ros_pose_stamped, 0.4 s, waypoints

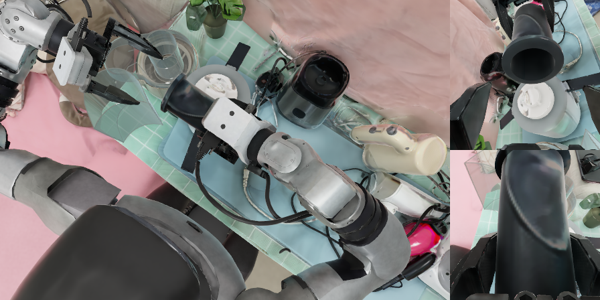R 205 78 271, 4 82 -57, 99 5 14, 53. L 188 192 301, 24 -87 -43, -83 4 -55, 79. Camera 100 -26 765, 15 11 -98, 59 -81 0
right_pose: {position: {x: 0.2046, y: 0.0781, z: 0.2710}, orientation: {x: -0.587, y: -0.664, z: -0.362, w: 0.287}}
right_gripper: {position: 0.0534}
left_pose: {position: {x: 0.1879, y: 0.1924, z: 0.3013}, orientation: {x: 0.472, y: -0.702, z: 0.506, w: 0.171}}
left_gripper: {position: 0.0790}

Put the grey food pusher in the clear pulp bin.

right_pose: {position: {x: 0.2051, y: 0.0780, z: 0.2716}, orientation: {x: -0.586, y: -0.665, z: -0.364, w: 0.286}}
right_gripper: {position: 0.0400}
left_pose: {position: {x: 0.2005, y: 0.1535, z: 0.2879}, orientation: {x: 0.470, y: -0.694, z: 0.518, w: 0.171}}
left_gripper: {position: 0.0800}
